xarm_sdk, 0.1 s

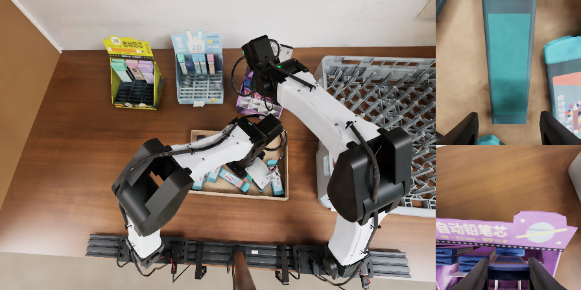R 481 -85 162, 61 -18 -77, -30 -95 -1, 30. L 254 -11 34, 2 -1 -100, -73 68 -2, 44. Camera 40 10 750, 37 9 -93, 5 -100 -7
right.set_servo_cartesian([481.2, -85.3, 162.1, -179.1, -39.5, -18.1])
right.set_gripper_position(275)
left.set_servo_cartesian([253.9, -11.1, 34.5, -179.1, 0.3, -132.9])
left.set_gripper_position(401)

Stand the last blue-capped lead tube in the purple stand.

right.set_servo_cartesian([480.7, -85.6, 158.8, -179.8, -39.2, -17.7])
right.set_gripper_position(182)
left.set_servo_cartesian([254.2, -10.9, 34.5, -179.0, 0.4, -132.9])
left.set_gripper_position(392)
